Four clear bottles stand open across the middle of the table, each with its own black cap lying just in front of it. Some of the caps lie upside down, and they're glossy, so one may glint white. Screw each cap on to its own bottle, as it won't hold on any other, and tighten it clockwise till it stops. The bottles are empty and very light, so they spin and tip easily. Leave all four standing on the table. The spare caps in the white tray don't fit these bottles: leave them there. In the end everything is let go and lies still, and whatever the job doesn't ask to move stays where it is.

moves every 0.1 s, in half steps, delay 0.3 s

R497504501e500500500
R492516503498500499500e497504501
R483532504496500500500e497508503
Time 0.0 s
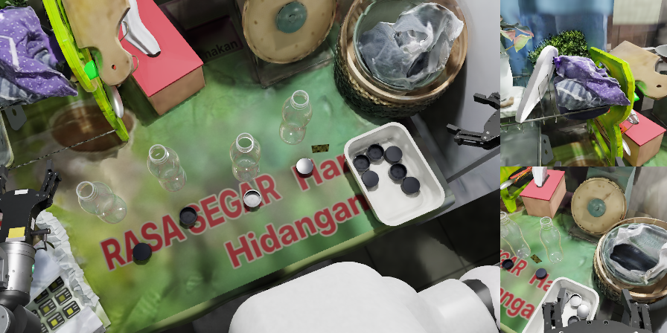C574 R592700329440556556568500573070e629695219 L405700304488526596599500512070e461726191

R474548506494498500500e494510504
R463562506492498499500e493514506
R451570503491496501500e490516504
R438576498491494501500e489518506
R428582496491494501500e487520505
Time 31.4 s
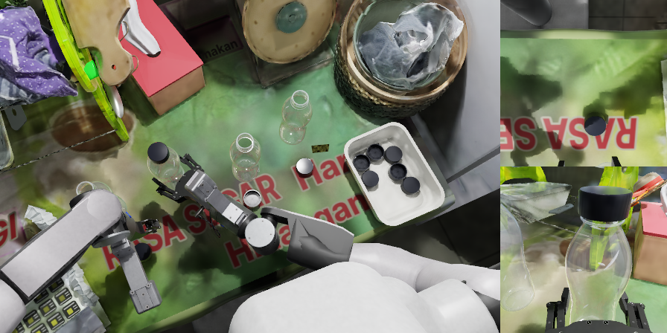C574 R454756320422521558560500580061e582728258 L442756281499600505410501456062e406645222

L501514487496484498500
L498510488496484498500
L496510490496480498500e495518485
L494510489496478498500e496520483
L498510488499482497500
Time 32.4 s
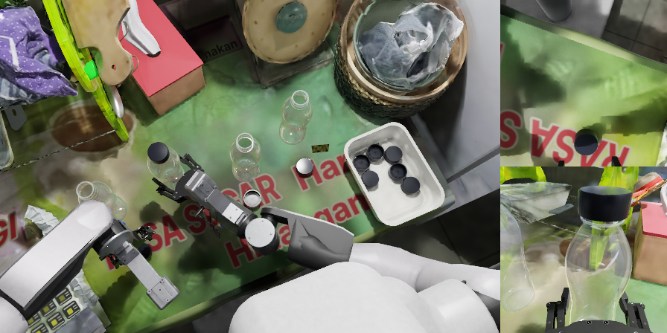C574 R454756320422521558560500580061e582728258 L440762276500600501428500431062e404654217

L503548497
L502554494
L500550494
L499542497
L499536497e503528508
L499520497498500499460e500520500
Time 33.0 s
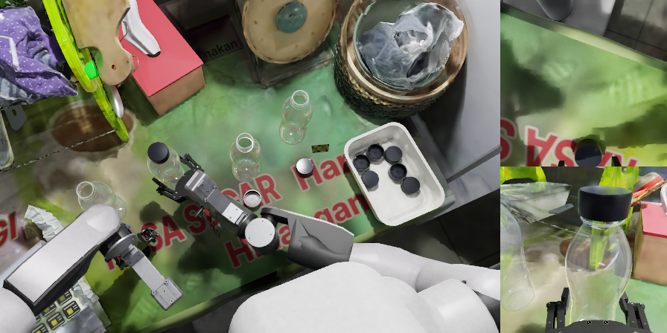C574 R454756320422521558560500580061e582728258 L441770276500600501428501431062e404657220

L502508496498500499460
L500502500500500500460
L500500500500500500462
L499500502500500500462
L499500502500500500462
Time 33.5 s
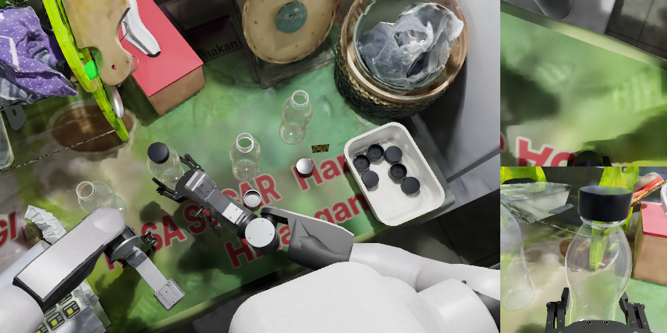C574 R454756320422521558560500580061e582728258 L441775276500600500427500431039e405660221

L501460503502494501490
L504422506502490501490
L506406518504480500490
L506410522506474500490
L505414526508470501490
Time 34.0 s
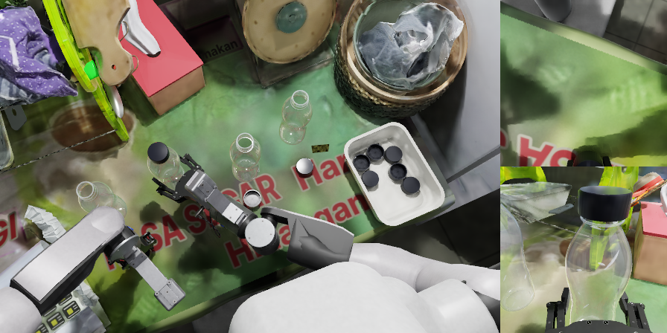C574 R454756320422521558560500580061e582728258 L441771275500600499429499429039e404659220

L504414528508466501490
L496410531508464501490
L492406536508464501490
L483404541508464501490
L477406540508466501490
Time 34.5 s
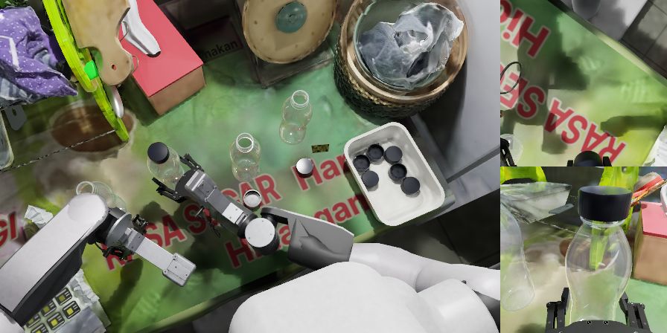C574 R454756320422521558560500580061e582728258 L442749280499600503452502412039e403652213

L471416540506464500490
L467426538507462499490e507458503
L466440536505464498490e508456506
L463450532502464501490
L468464526500462500490
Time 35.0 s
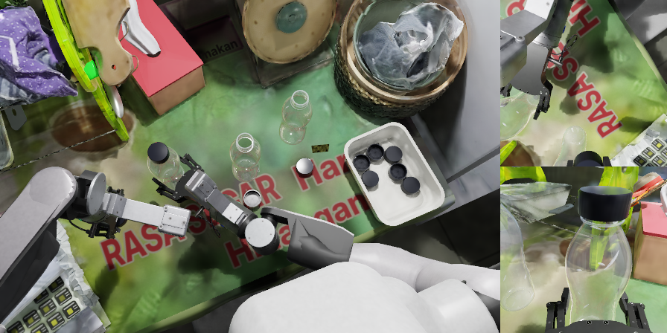C574 R454756320422521558560500580061e582728258 L437727288498600506484506401039e403647212

L473472523501464498490
L476482521500464496490e508474512
L477488519500464496490e509470515
L472492515498464499490
L478498512498462499490
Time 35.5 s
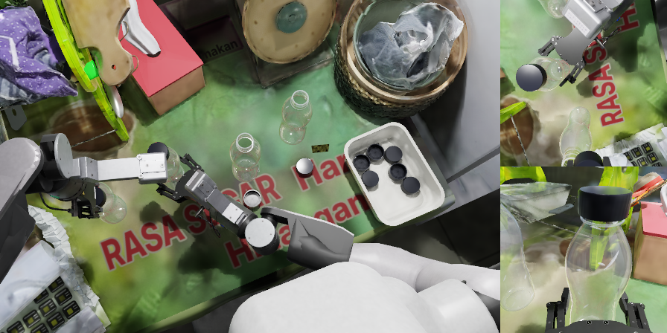C574 R454756320422521558560500580061e582728258 L430717295498600506518507402039e405640214

L482504512498462499490
L485506509497464497490e509484519
L488508508497468497490e510480517
L482506506497470501490
L490506504497478501490
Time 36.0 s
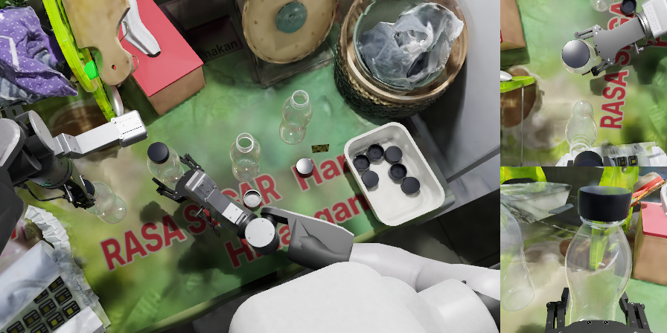C574 R454756320422521558560500580061e582728258 L425717298499600504551504414039e406637217

L494508504496478498490
L493510506497472497490e506490516
L493510506498476499490e507486514
L491502501498490504490
hold
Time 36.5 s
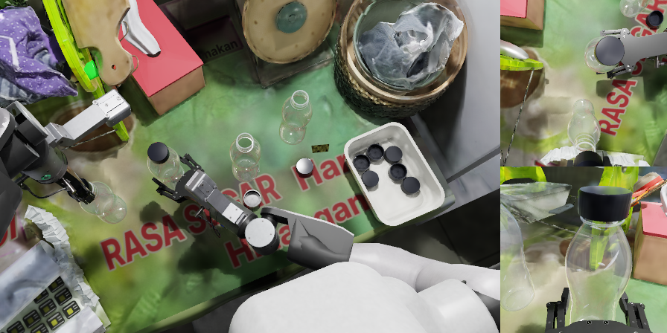C574 R454756320422521558560500580061e582728258 L423719299500600501571500430039e408635221

hold
hold
hold
R503500499500500500514
R503498499500500500511
R512496492500500500508
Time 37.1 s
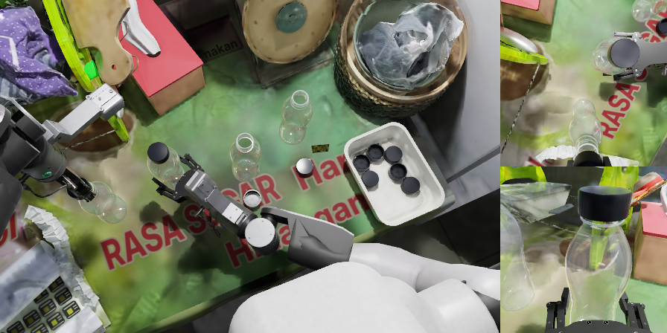C574 R454756320422521558560500580061e582728258 L422720300500600500576500435039e408634222

R521496485
R526502480
R523502481
R521500481
R520500482
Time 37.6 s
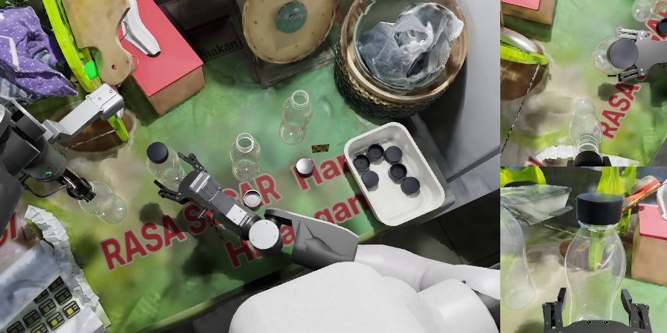C574 R456754319422520559560500580069e584728257 L422719300500600500576500435039e408634222

R518502484
R514502486
R508502490
R508494490
R511482489
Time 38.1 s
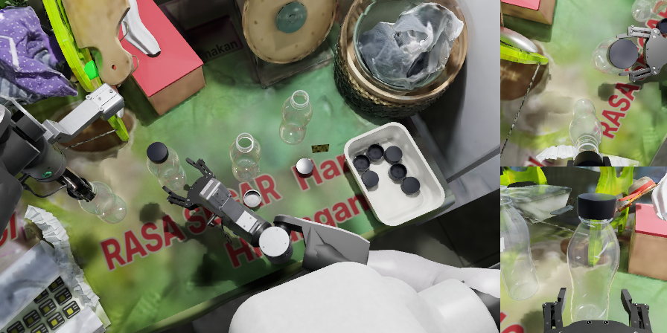C574 R460753315422520559560500580069e589728255 L422719300500600500576500435039e408634222

R511476489
R511476489
R512480492
R509490495
R503500497
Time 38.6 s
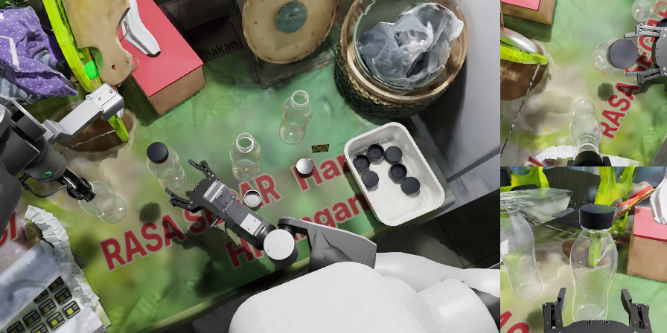C574 R462749313421521558560500580069e592727254 L422719300500600500576500435039e408634222

R503504499
R503504499
R501504498
R502504496
R501504498
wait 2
